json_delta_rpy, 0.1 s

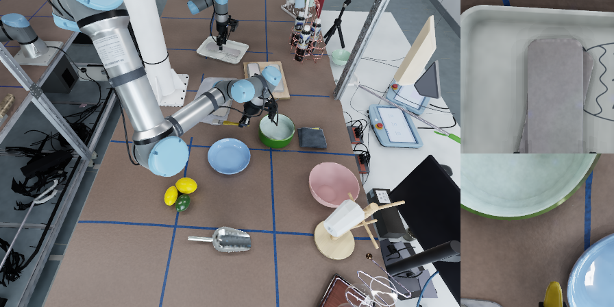R 445 -336 112, -33 4 -94, -13 -99 0, 17. L 306 393 40, 0 0 -100, -29 -96 0, 68. Camera 431 -1119 1007, -3 56 -83, 100 5 0

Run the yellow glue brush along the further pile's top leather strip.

{"right": {"position": {"x": -0.2, "y": -23.1, "z": -1.6}, "rotation": {"roll": 0.0, "pitch": 0.0, "yaw": -2.7}, "grip": 0.07}, "left": {"position": {"x": -0.3, "y": 0.1, "z": -1.2}}}
